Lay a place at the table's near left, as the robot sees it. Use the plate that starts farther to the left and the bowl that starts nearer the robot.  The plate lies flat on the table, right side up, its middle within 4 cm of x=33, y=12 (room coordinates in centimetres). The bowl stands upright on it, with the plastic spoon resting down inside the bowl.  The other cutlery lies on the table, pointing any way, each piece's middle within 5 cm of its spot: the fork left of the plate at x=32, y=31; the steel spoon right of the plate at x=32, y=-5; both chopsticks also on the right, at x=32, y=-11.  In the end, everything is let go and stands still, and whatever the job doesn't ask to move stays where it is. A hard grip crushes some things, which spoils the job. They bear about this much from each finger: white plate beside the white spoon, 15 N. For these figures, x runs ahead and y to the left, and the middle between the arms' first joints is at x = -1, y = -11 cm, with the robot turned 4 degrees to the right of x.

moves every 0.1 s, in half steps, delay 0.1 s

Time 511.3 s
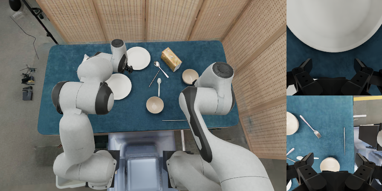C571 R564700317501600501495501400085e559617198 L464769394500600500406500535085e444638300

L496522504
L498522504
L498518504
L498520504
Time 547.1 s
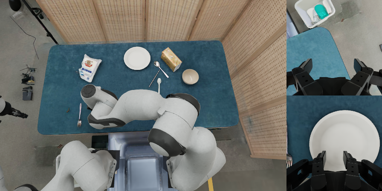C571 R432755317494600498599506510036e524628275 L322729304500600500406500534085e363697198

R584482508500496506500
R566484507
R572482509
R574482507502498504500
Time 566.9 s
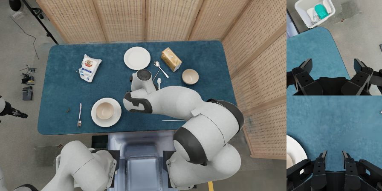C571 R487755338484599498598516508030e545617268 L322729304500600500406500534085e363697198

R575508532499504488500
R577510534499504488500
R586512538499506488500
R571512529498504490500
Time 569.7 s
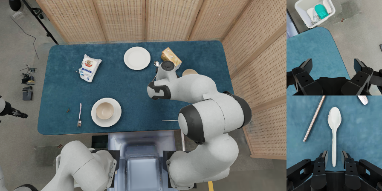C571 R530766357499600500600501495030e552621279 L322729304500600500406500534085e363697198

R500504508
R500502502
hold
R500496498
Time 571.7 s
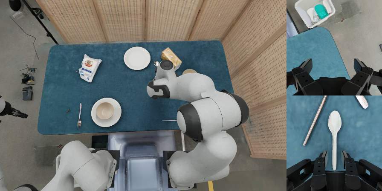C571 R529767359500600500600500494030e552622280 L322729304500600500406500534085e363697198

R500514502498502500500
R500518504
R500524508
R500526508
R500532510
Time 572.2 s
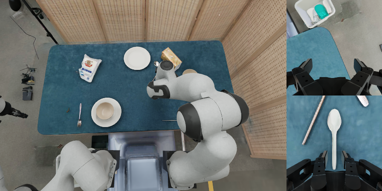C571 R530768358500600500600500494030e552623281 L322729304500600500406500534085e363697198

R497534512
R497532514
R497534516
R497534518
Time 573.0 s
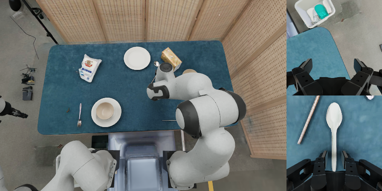C571 R530772357500600498600499494030e551624283 L322729304500600500406500534085e363697198

R499524522
R497524522
R500500500500500500500
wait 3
R500500500500500500470
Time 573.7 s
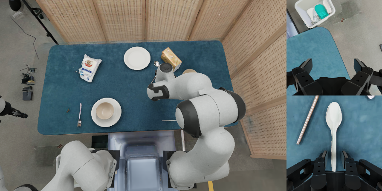C571 R530773357500600498600499494030e551625284 L322729304500600500406500534085e363697198

R500500500500500500470
R500502500500500500474
R502502500500500500483
R502502500500500500491
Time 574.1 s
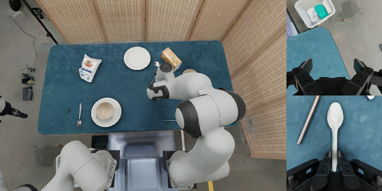C571 R529772357500600498600499494009e551624283 L322729304500600500406500534085e363697198

R502502500500500500491
R502502500500500500491
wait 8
R500478500
R500454500
R488412491496500500491
R475374485492500502491
R440362465490500502491
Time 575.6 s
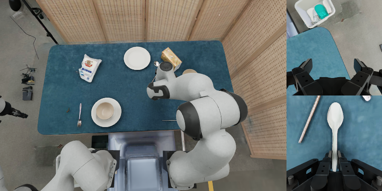C571 R530768356501600497600498494009e551622280 L322729304500600500406500534085e363697198

R408364452490500504491
R396394445490500504491
R397422443490502504491
R402444445492502504491
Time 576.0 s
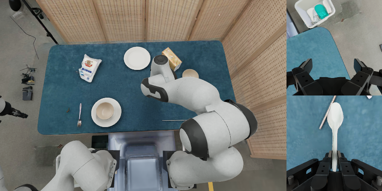C571 R519750351502600493600498495009e551616268 L322729304500600500406500534085e363697198

R430464461492504504491
R432466463494504504491
R428464463492504504491
R414458458492502506491
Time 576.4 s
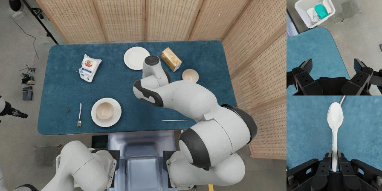C571 R509746344502599490600498495009e549614263 L322729304500600500406500534085e363697198

R423460466494502504491
R419456466494502504491
R418454464492502504491
R410450460492502506491
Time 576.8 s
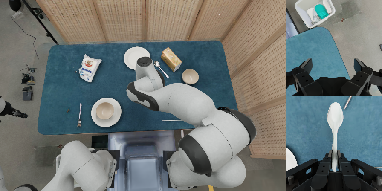C571 R500742338502599487600498495009e548613260 L322729304500600500406500534085e363697198

R423458468492502506491
R419456466492502504491
R418456462492502504491
R408452458492502504491
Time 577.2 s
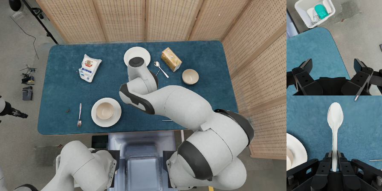C571 R491738333501599484600498495009e547613258 L322729304500600500406500534085e363697198

R419458466492502504491
R418456464492502504491
R416454462492502506491
R408452456490502506491
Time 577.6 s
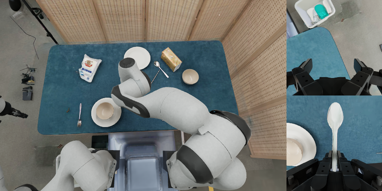C571 R481733328501598482600498495009e545613257 L322729304500600500406500534085e363697198

R422458464492502506491
R418458462492502504491
R414456460490502504491
R404454453488502503491
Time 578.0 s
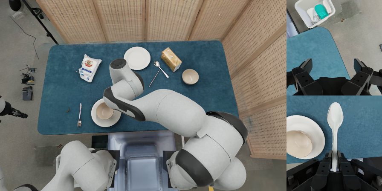C571 R472729323501598480600498494009e544613256 L322729304500600500406500534085e363697198

R418462462490502504491
R414464462490502506491
R410464462488502505491
R400460457486502505491
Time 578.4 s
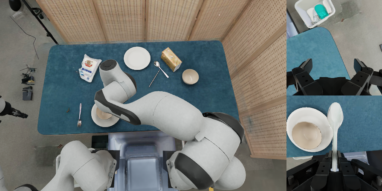C571 R463724317500598479600498494009e542613255 L322729304500600500406500534085e363697198

R414466464488502503491
R408470462488500503491
R404474457486500503491
R396474453486502503491
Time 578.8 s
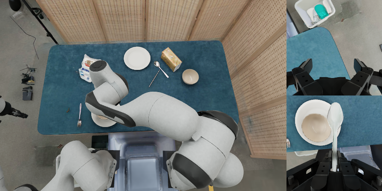C571 R453720312500597476600498494009e540614257 L322729304500600500406500534085e363697198

R412478462486502503491
R419508466482502505491
R427536469478500505491
R431556471476500505491
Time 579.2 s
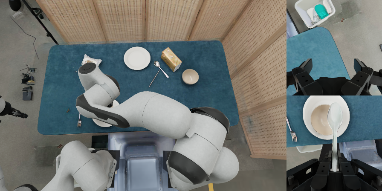C571 R444719306500596473600498494009e536616260 L322729304500600500406500534085e363697198

R441574477476502505491
R449584486478502507491
R454588492480502507491
R460564496484502507491
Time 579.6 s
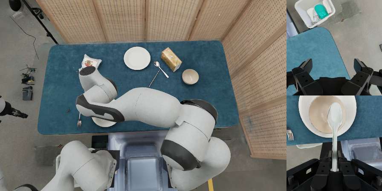C571 R440731303501593464600497494009e532620267 L322729304500600500406500534085e363697198

R462562498484500509491
R464558500486500509491
R466556502486500509491
R468552504488500509491
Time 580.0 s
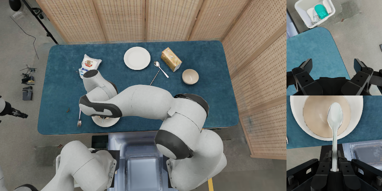C571 R440742302501591459600496493009e529625274 L322729304500600500406500534085e363697198

R468542504488500509491
R468532504490500510491
R468524504492500510491
R468518504492500510491
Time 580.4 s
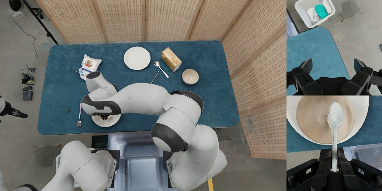C571 R440750302501590456600495493009e526629278 L322729304500600500406500534085e363697198

R468516504492498510491
R470514507492498510491
R470516507494500510491
R470516507494500510491
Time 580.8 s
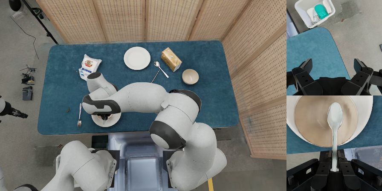C571 R439753302501589454600496493009e525631280 L322729304500600500406500534085e363697198

R470512505494500510491
R470504505494500510491
R470500505496500510491
R472496505496500510491
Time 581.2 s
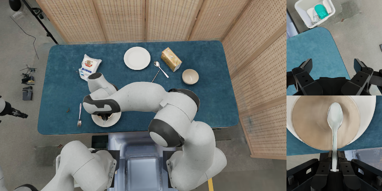C571 R439755302500588453600496493009e525632281 L322729304500600500406500534085e363697198

R472496505496500510491
R472494505496500510491
R476496505496500508491
R484498503
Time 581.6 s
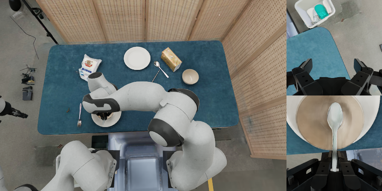C571 R437755303498588452600498493009e525633282 L322729304500600500406500534085e363697198

R490502500
R496502498
hold
R500498496
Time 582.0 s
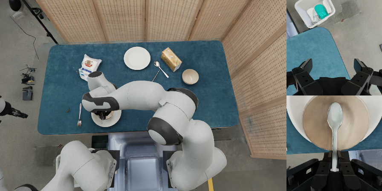C571 R436755303496587451600500493009e524634283 L322729304500600500406500534085e363697198

R500496496
R500496496
R502496498
R502496498
R502498498
R502498500
R504498500
R504498500
R504498500
R504498500
R504498500
R504498500
R504498500
R504498500
R504498500500500498515
R502498498500500498515
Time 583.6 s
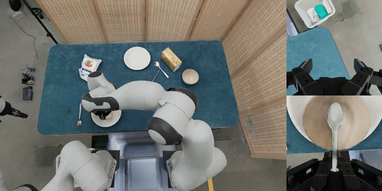C571 R435755303496587451600500493010e524634283 L322729304500600500406500534085e363697198

R502498498500500498514
R502498500500500498506
hold
hold
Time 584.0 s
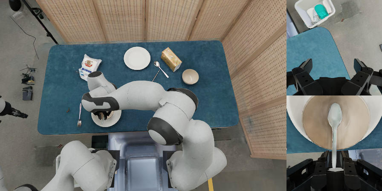C571 R436755303497587451600500493024e524634283 L322729304500600500406500534085e363697198

hold
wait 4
R500480506
R499460512
R505438520504502500508
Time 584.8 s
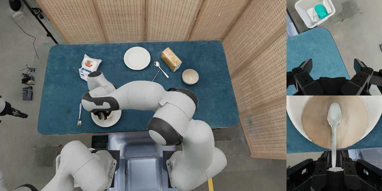C571 R436754303497587451600499493024e524633282 L322729304500600500406500534085e363697198

R509424526508506500508
R532444542510508498505
R554468551510510496500
R566494553510510496500
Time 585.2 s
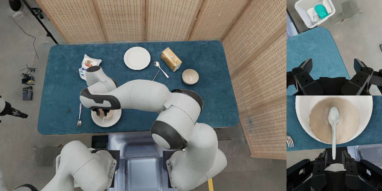C571 R437744308496589454600499491032e527630280 L322729304500600500406500534085e363697198

R577514556510510496500
R581522556510508496500
R581526558512506499500
R558520541510502500500
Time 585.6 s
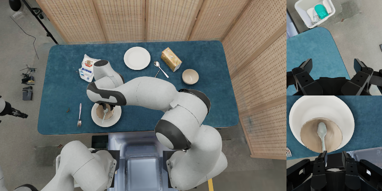C571 R447744317496590457599497484032e531627279 L322729304500600500406500534085e363697198

R558518543512502501500
R560518547514504501500
R569520555516506501500
R556518543512504503500
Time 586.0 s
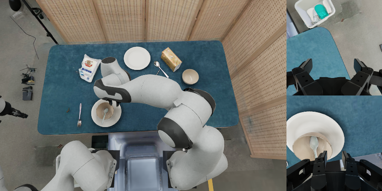C571 R455746324496592461598495480032e534626279 L322729304500600500406500534085e363697198

R560518545512502503500
R564518547514504501500
R571520555514504501500
R556516541512502501500
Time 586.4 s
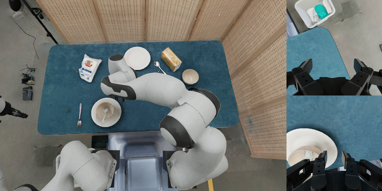C571 R464748332496594465597495476032e536626280 L322729304500600500406500534085e363697198

R558518545512502501500
R562518549514504501500
R569520555516504501500
R556516541512502501500
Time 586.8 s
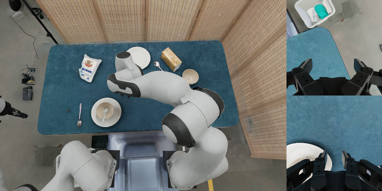C571 R472750340496595469596495472032e538625280 L322729304500600500406500534085e363697198

R558518543512502501500
R560518547514504501500
R567520555514504499500
R554516543512502501500
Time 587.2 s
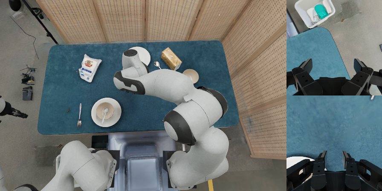C571 R481752347496596474595495468032e540625281 L322729304500600500406500534085e363697198

R558518545512502501500
R560520549512502501500
R567524557514504499500
R552522544512502501500
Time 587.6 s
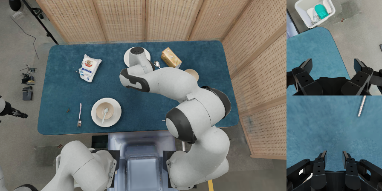C571 R489753355497598479593495464032e542625282 L322729304500600500406500534085e363697198

R554526547512502501500
R556528551512502501500
R563532559512504499500
R550530546510502500500
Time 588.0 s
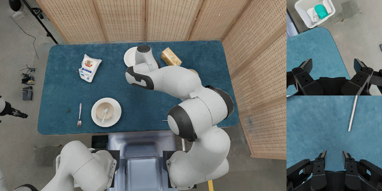C571 R498754362497599484591496460032e544626283 L322729304500600500406500534085e363697198

R552530552510502500500
R551530558512502501500
R559530569512502499500
R545528558510500500500
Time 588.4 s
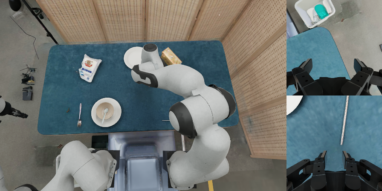C571 R507756368498599488590496456032e546627285 L322729304500600500406500534085e363697198

R545530558510500500500
R541534558510500500500
R541534558510500500500
R538534554508500500500
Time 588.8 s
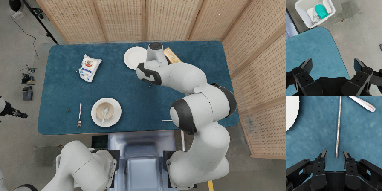C571 R515759375499600492588497453032e548628288 L322729304500600500406500534085e363697198

R530532547508498500500
R522532541508498500500
R514532535508498500500
R511532529508500500500
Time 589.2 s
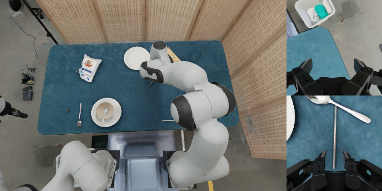C571 R520761379499600494587498451032e548631290 L322729304500600500406500534085e363697198

R511532527508500498500
R511532525508500498500
R511530525508502498500
R509530524508502498500
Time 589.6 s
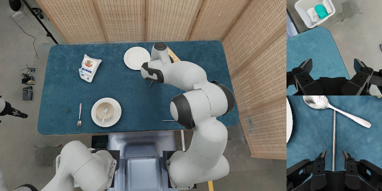C571 R521764381500600496587498450032e549632292 L322729304500600500406500534085e363697198

R505524520508502498500
R501520518506500498500
R499518516
R497516514
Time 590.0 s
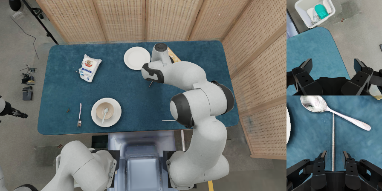C571 R522765382500600497586499449032e549633292 L322729304500600500406500534085e363697198

R497514514
R497514514
R497514512
R498510508
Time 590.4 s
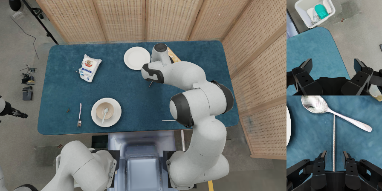C571 R522766383500600499586499449032e548633293 L322729304500600500406500534085e363697198

R500506506
hold
hold
hold
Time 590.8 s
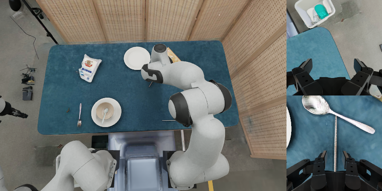C571 R522767384500600499586499449032e548634294 L322729304500600500406500534085e363697198

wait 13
R500504496
R500510498500502502500
R502514498
R502520498
R502524498
R502526500500504502500
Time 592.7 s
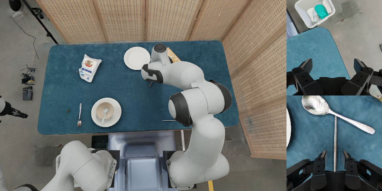C571 R522768384501600499586499449032e548634294 L322729304500600500406500534085e363697198

R502528502
R500528504
R500526506
R500526506
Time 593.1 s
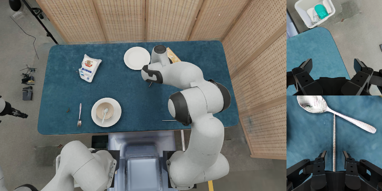C571 R522770383501600498586499449032e547636295 L322729304500600500406500534085e363697198

R500528508
R500526508
R500526508
R500524510
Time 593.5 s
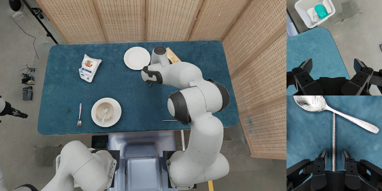C571 R523773383500600498586499449032e547637296 L322729304500600500406500534085e363697198

R500522510
R500524510
R500528510
R500530510
R500532510
R500534510
R500536510
R500500500500500500500
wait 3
R500500500500500500468
R500500500500500500468
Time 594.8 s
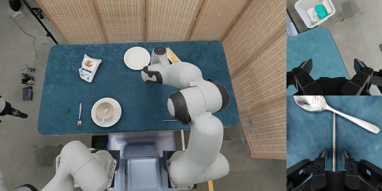C571 R522773383500600499586499449030e547637296 L322729304500600500406500534085e363697198

R500502500500500500472
R502502498500500500481
R502504498500500500490
R502504498500500500495
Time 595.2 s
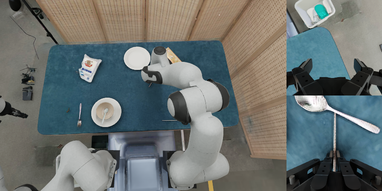C571 R522773383500600499586499449005e547637296 L322729304500600500406500534085e363697198

R502504498500500500495
R502504498500500500495
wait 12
R496498490
R493492482
R489470475500494500495
R485448469500488500495
R472436451500482502495
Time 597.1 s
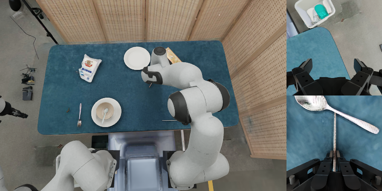C571 R522772382501600499586498450005e547636295 L322729304500600500406500534085e363697198

R463426436500476502495
R458422422500472502495
R456436410500474502495
R456452404500474500495
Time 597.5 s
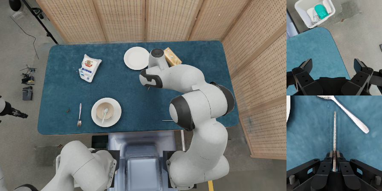C571 R518766374501600499591499458005e547630289 L322729304500600500406500534085e363697198

R457466400500476500495
R466474424502480500495
R465478426504480502495
R463478426504480502495
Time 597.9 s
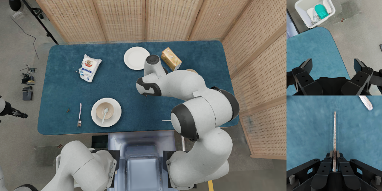C571 R512764361501600497594498466005e547624282 L322729304500600500406500534085e363697198

R460478420504478502495
R465478434504482502495
R463476432504482502495
R461478430506480502495
